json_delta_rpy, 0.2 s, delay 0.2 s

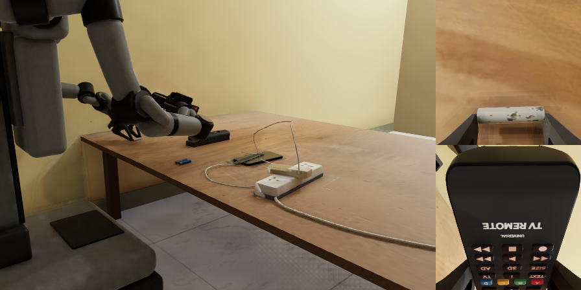R 440 94 158, 13 98 12, 36 -16 92, 46. L 364 221 25, 23 -70 -68, -94 -34 3, 42. Camera -258 -1025 341, 62 75 -25, 77 -64 0

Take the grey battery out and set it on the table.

{"right": {"grip": 0.01}, "left": {"position": {"x": 0.1, "y": 0.4, "z": -0.4}, "rotation": {"roll": 0.3, "pitch": 0.0, "yaw": -0.1}, "grip": 0.41}}
